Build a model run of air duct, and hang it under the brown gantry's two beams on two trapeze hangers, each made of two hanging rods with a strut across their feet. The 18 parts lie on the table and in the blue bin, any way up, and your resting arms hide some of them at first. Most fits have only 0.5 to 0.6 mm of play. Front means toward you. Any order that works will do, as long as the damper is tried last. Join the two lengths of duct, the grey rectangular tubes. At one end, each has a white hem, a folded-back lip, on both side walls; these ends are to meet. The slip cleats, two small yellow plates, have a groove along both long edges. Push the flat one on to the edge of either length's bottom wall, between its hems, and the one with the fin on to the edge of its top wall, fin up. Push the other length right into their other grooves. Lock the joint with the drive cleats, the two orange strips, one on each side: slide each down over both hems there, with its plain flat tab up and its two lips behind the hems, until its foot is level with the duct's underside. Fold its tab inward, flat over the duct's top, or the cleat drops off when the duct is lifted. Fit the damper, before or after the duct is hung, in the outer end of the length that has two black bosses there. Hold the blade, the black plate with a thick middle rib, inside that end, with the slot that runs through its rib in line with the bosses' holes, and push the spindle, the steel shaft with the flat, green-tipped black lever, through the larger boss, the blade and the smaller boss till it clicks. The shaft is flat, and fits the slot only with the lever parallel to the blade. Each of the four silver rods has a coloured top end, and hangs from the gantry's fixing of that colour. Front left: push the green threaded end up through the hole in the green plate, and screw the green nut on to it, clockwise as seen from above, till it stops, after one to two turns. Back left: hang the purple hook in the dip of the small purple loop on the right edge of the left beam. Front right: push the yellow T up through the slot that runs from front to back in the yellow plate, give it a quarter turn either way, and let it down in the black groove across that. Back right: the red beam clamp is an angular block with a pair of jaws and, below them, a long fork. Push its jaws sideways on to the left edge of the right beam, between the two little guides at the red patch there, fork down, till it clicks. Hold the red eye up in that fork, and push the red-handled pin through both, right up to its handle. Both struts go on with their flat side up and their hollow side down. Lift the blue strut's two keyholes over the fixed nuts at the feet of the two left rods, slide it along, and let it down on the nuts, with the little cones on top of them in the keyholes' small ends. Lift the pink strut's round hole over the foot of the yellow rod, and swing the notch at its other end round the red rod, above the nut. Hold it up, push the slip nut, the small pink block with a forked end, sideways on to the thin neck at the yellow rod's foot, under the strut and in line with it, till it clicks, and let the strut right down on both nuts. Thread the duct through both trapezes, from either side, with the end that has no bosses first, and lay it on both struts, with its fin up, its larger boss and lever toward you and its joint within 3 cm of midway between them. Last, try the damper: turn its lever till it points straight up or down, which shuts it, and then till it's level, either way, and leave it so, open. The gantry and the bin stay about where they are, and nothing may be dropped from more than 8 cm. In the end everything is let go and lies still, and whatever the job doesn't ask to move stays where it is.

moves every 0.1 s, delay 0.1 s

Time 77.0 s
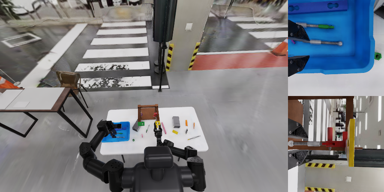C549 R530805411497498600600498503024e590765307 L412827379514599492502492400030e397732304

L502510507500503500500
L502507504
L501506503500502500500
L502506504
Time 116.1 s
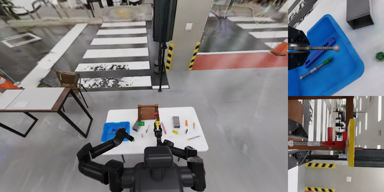C549 R530805411497498600600498503024e590765307 L432808388477583551441530425013e392729296

L530486502511511510490e508515503
L531488501510511510490
L532488501510511510490
L533488502511511510490
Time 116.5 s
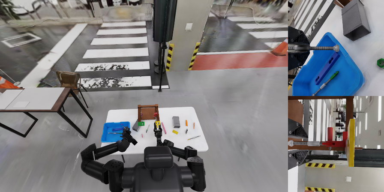C549 R530805411497498600600498503024e590765307 L445800390474566570423530443013e396735298

L535490502511511510490
L535491502510511511490
L534492502510511511490
L535491503511510510490
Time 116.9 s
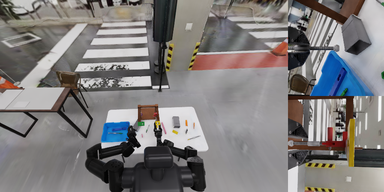C549 R530805411497498600600498503024e590765307 L458796391477552582412526459013e400740302

L534492503511510510490
L522496502506506507490
L521497503506506507490
L530492505509508509490e515513504
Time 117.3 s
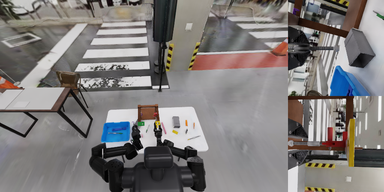C549 R530805411497498600600498503024e590765307 L470793393482538591405519473013e406744305

L525496502506506506490e512512502
L524497502506506506490
L531495504509508508490
L532498501506508507490
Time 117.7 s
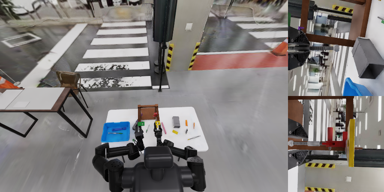C549 R530805411497498600600498503024e590765307 L479790395486524596402509484013e412748308

L538500504506509506490
L538500511508509507490
L532500508505508504490
L522504516502506502490
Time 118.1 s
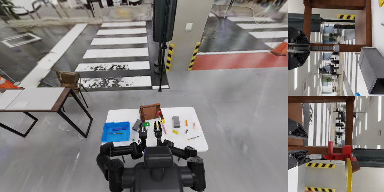C549 R530805411497498600600498503024e590765307 L492789398495515599400501494013e419751311

L514509528502504502490
L514511528501503502490
L509513523
L505515520e511506501
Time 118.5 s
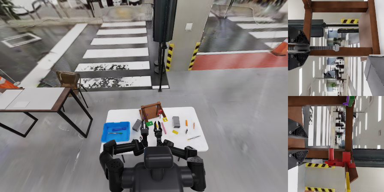C549 R530805411497498600600498503024e590765307 L494790408497511599400500497013e423752314

L503516518497501501490e510506500
L504517512497501501490
L500500500500500500490
L500500500
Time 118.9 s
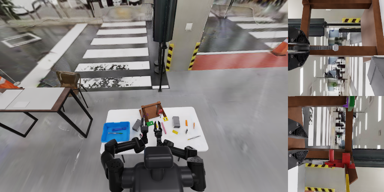C549 R530805411497498600600498503024e590765307 L493790415496509599400501496014e425753315

L503500492
L502500497
L502500497
hold
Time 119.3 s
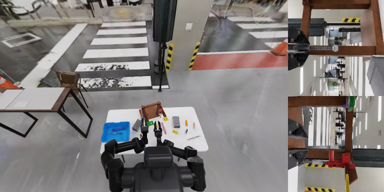C549 R530805411497498600600498503024e590765307 L494790413496509599400500496013e425753315

hold
hold
hold
hold
hold
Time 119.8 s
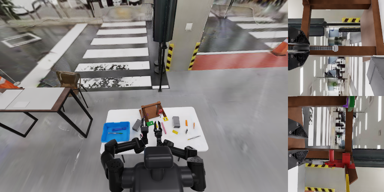C549 R530805411497498600600498503024e590765307 L494790413496510599400501496013e425753315

hold
hold
hold
hold
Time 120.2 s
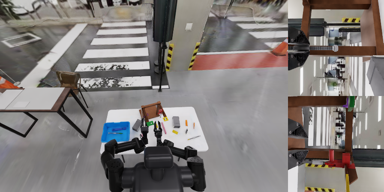C549 R530805411497498600600498503024e590765307 L494790413496510599400500496013e425753315

hold
hold
hold
hold
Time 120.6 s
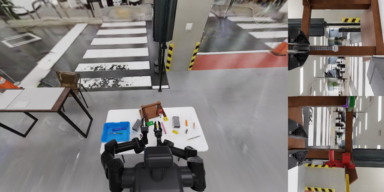C549 R530805411497498600600498503024e590765307 L494790413496510599400500496013e425753315

hold
hold
hold
hold
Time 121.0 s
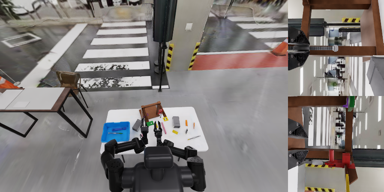C549 R530805411497498600600498503024e590765307 L494790413496510599400500496013e425753315

hold
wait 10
L500500496
L500500493
L500500486
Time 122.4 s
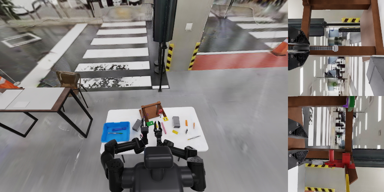C549 R530805411497498600600498503024e590765307 L494790412496510599400500496013e425753315

L500500481
L497495474
L494490471
L490481469
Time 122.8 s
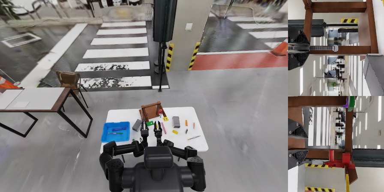C549 R530805411497498600600498503024e590765307 L493789401496510599400500496013e420752311

L488474467
L484466471
L481462475
L479461485e471482485
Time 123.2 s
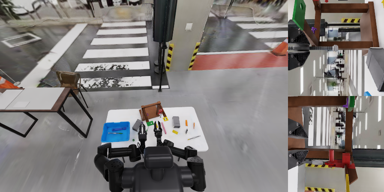C549 R530805411497498600600498503024e590765307 L487779388496511599400500496013e411748307

L480462492e474482485
L484470499
L488478503
L494487504
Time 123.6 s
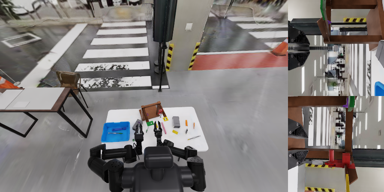C549 R530805411497498600600498503024e590765307 L481770386496511599400500496013e403742303

L497491504
L499495503
L498495503
L498495503
L498495503
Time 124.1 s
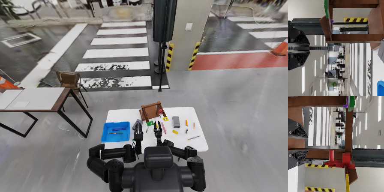C549 R530805411497498600600498503024e590765307 L480768386496510599400500496013e402741303

L499496502
L499498501
hold
hold
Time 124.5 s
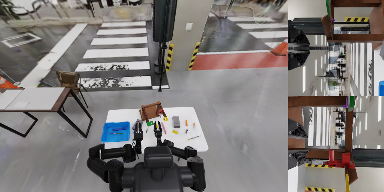C549 R530805411497498600600498503024e590765307 L480767387496510599400500496013e401741302

hold
L498504495498501498490
L497508490496501496490
L496518480491500493490
L496524472488501490490
L497518478492501493490
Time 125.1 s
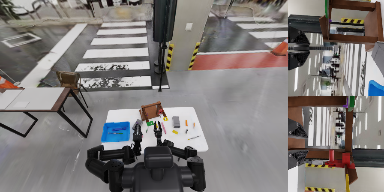C549 R530805411497498600600498503024e590765307 L479771382497518598400508496013e400740300

L496519479492501493490
L496523475489501491490
L496523476490500493490
L497522478490501492490
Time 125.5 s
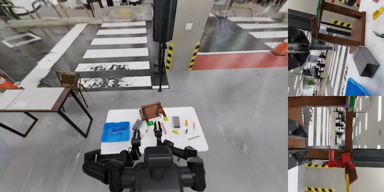C549 R530805411497498600600498503024e590765307 L477780372501532595402520494013e396739293

L497527476489501490490
L496523479491500492490
L498526479490501492490
L498529479488501490490
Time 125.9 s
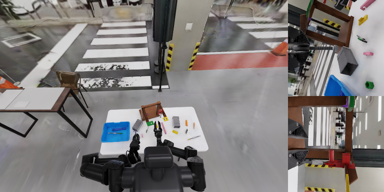C549 R530805411497498600600498503024e590765307 L476788365507542590405531492013e393738288

L497526481490501493490
L501527488491501493490e498501489
L503534492490501492490e500504491
L500527496493500494490
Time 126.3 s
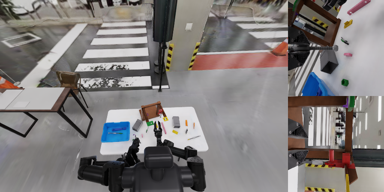C549 R530805411497498600600498503024e590765307 L476799359514554583410542489013e392737285

L504520510
L510519523500501500490
L509515523
L508507526504500504490
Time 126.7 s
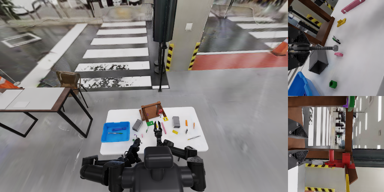C549 R530805411497498600600498503024e590765307 L479808364517556581411544488013e396742287

L511502531506500506490
L513499537508500507490
L506500523505500505490
L506498522505500505490
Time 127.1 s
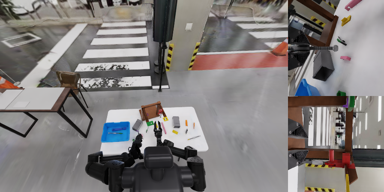C549 R530805411497498600600498503024e590765307 L482809376512551585408538491013e402747294

L509496528507500507490
L512492536509500508490
L506496523505500505490
L506495523506500505490e512509506
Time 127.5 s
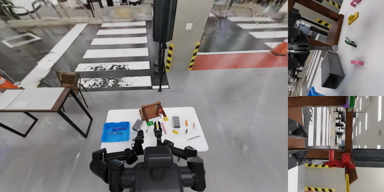C549 R530805411497498600600498503024e590765307 L485807385508545589405531493013e407750299

L509494529508500507490e518511509
L511492534509500508490
L505496522505500506490
L505494522506500506490
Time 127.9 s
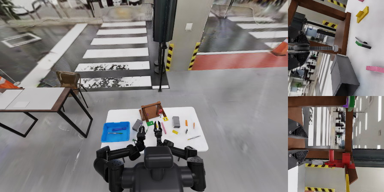C549 R530805411497498600600498503024e590765307 L489804397504535593403522496013e414753304

L508492529508500508490
L511490534509499509490
L505494521506499506490
L504495517505500505490
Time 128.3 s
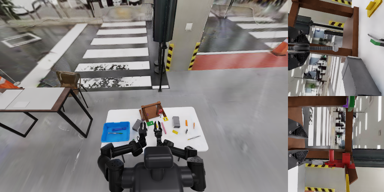C549 R530805411497498600600498503024e590765307 L492800408501526597401512497013e420754309

L505495519505500505490
L507493520506500505490
L505495516505500505490
L503497512503500504490
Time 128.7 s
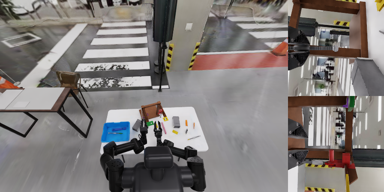C549 R530805411497498600600498503024e590765307 L493798415499519598400506498013e425755312

L504497509503501503490
L506495507503501502490
L507494507503501501490
L508493507503501501490
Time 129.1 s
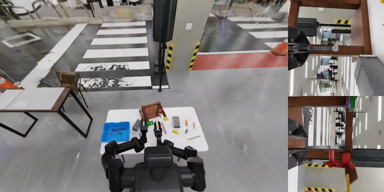C549 R530805411497498600600498503024e590765307 L492798418497517599400502497013e427755314

L508493508503501502490
L509491508504501502490
L509491506503502501490
L510491503502502499490
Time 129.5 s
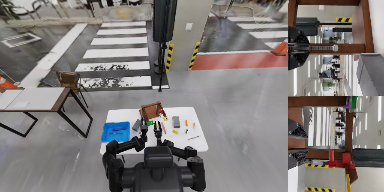C549 R530805411497498600600498503024e590765307 L492798420496515599400499496013e429755314

L510491502502502499490e503503499
L510491502502502499490
L510492501502502499490
L510492501502503499490
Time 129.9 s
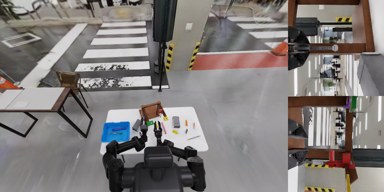C549 R530805411497498600600498503024e590765307 L492798420496515599400499496013e429756314

L510491501502503499490
L510491501502502499490
L510491501502502499490
L510491501502502499490
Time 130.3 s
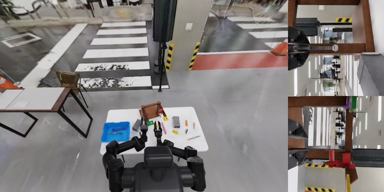C549 R530805411497498600600498503024e591765307 L492798420496515599400499496013e429756314

R505498495499500500540 L508492500502502499490
R509497489499499501540 L506493499
R516495480498498502534 L501495498
R520493474497498503516 L497497497501501499490
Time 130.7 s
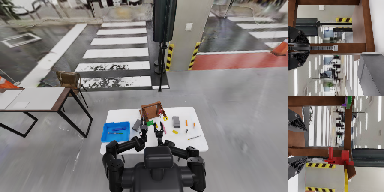C549 R532803409496499600600499504056e595764306 L492798420496515599400499496013e428756314

R517493479497499502507 L496499498
R517490481498498502500 L494500496
R521486480498497503500 L489503494
R523486481498497502500 L488505493499500501490
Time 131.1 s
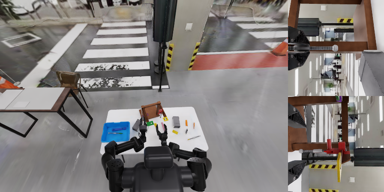C549 R542799400494503600600502506067e610758301 L488798419497514599400500497013e425755312

R520481485499494501500 L485504486
R520476488500493501500 L482503480
R521476492501494501500e529478485 L482504480
R512476496501493500500e522481488 L482502477
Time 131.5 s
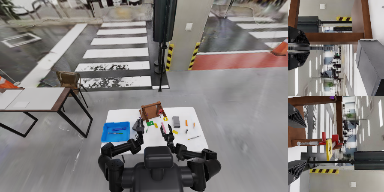C549 R550790395484503599599503515067e623750296 L481798413496514599400499496013e418753308

R511477500502493499500 L478501474
R510475503502492499500 L476503472
R507481504502494499500 L478502471
R503485505502496499500 L478501471
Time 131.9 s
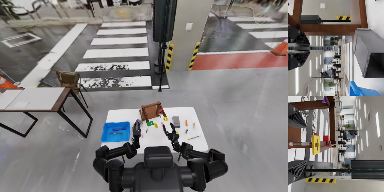C549 R554782395475501597597501525067e629743294 L471798403496514599400499496013e409751301

R499490504501496500500 L478502472
R501493503 L487502483
R501496501 L490502485
L489500484
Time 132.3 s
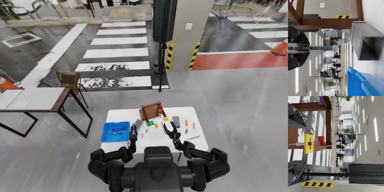C549 R554780396471501596596501529067e631740294 L465797395497514599400499497013e403747295

L486503483e489496484
L490502486e492498487
L492501489
L495501492
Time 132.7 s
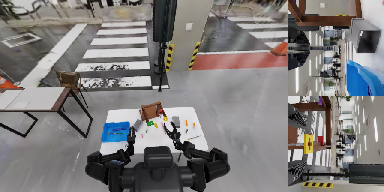C549 R554780396471501596596501529067e631740294 L460798389497514599400499497013e400746291

L496501493
L496501493
L495501493
L496502493
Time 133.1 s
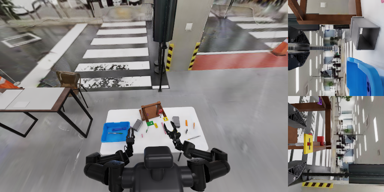C549 R554780396471501596596501529067e631740294 L458798388497514599400499497013e398745290

L496502493
L498501495
L500501497
L501501498
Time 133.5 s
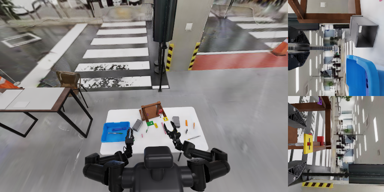C549 R554780396471501596596501529067e631740294 L457798386497514599400499497013e397744289

L501502498
L501502498
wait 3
R499500503
R498500506
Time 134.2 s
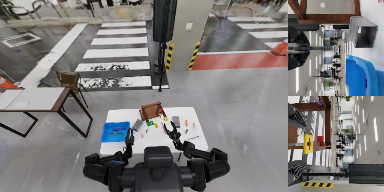C549 R554780396471501596596501529067e631740294 L457798385497515599400499497013e397744289

R497501512
R496502515
R496502517
R496502516
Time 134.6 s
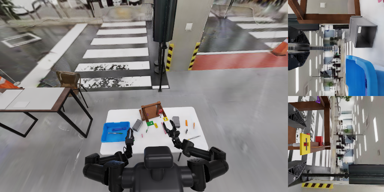C549 R552779401471500596596501529067e629741296 L457798385497515599400499497013e397744289

R498501511
R498501509
R498502508
R498502508
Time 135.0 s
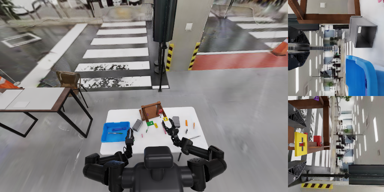C549 R551780405471500596596501529067e628743298 L457798385497515599400499497013e397744289

R499502508
R499502506
R499501506501500499491
R499502506501500499491
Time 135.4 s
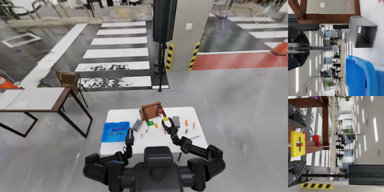C549 R550780408471500596596501529066e626744300 L457798385497515599400499497013e397744289

R499501505500500499493
R500501502500500500490
R500501501500500500492
R500502500500500500494
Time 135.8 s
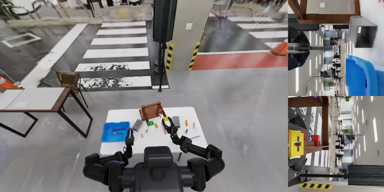C549 R550779409471499596596501529054e626744300 L457798385497515599400499497013e397744289

R500502500
R500502500
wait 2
R500501500500500500495
R500500500500500500495
